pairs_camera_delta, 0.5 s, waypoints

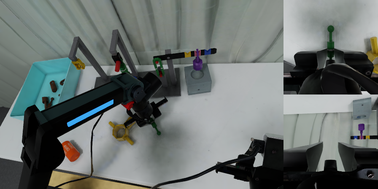R 258 115 403, 36 -54 76, -93 -12 36, 29. L 39 104 713, 32 51 80, -85 52 1, 16. Camera 705, -26 -49 -84

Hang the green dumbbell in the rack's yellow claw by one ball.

R: position x=+0 y=+0 z=+0 rotation rx=+0.1 ry=+0.1 rz=+0.0 grip=+1 | L: position x=-98 y=-56 z=+0 rotation rx=+35.3 ry=+4.5 rz=+5.6 grip=-16
